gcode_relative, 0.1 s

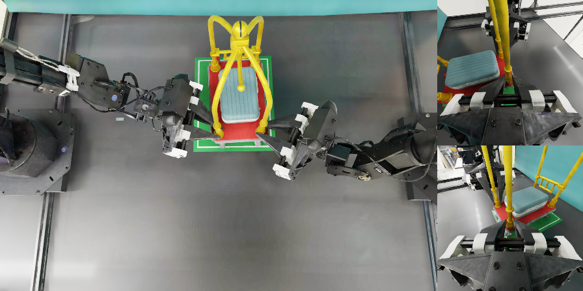R 43 -62 83, 40 85 -34, 90 -43 -1, 15. L 39 36 85, -17 -85 -49, -98 19 0, 15. Camera -134 3 680, 23 5 -97, 2 -100 -4

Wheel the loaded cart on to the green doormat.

T1 G91 G1 X2.5 Y0.1 Z0.0 A0.0 B0.0 C0.0 S0.0
T2 G91 G1 X2.9 Y0.5 Z-0.6 A0.0 B0.0 C0.0 S0.0
